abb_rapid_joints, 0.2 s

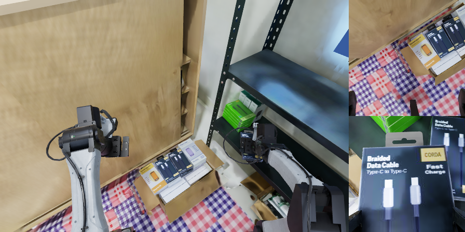R joints -7 83 53 -21 4 4, 375 -305 504, 60 -14 -79, -21 -98 1, 83. L joints 12 77 98 -85 6 11, 272 291 688, 44 -1 -90, 0 -100 1, 98. Camera -90 72 1264, 66 -1 -75, -4 -100 -2
T_ROB_R: MoveAbsJ [-6.6,83.2,52.6,-21.5,3.8,3.9], vmax, fine, tool0;
T_ROB_R: g_MoveTo 82.6;
T_ROB_L: MoveAbsJ [12.2,77.4,97.9,-85.0,5.8,11.1], vmax, fine, tool0;
T_ROB_L: g_MoveTo 98.2;

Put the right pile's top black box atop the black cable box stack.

T_ROB_R: MoveAbsJ [-11.5,86.7,56.2,-20.5,1.9,1.7], vmax, fine, tool0;
T_ROB_R: g_MoveTo 42.1;
